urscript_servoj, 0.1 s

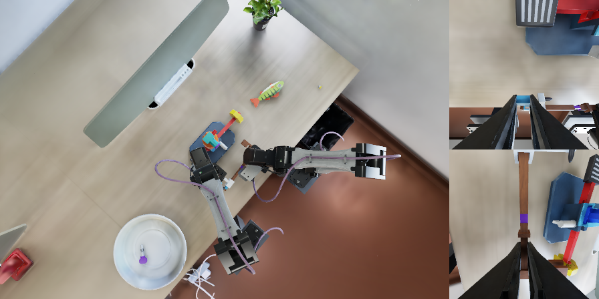R joints 36 71 35 -32 2 -60, 214 -68 79, 34 21 -92, 93 7 36, 9. L joints -25 101 73 -66 2 -25, 266 87 99, -9 -1 -100, 1 -100 1, 18. Camera 240 50 1176, 7 -7 -100, -75 -66 0
servoj([0.6337, 1.2343, 0.6179, -0.5512, 0.0323, -1.0504]) # right
rq_move(228) # right
servoj([-0.4436, 1.7687, 1.2735, -1.1559, 0.0429, -0.4450]) # left
rq_move(203) # left

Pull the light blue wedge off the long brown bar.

servoj([0.6248, 1.2408, 0.6271, -0.5355, 0.0392, -1.0173]) # right
rq_move(255) # right
servoj([-0.4582, 1.7306, 1.2524, -1.1218, 0.0025, -0.4620]) # left
rq_move(255) # left
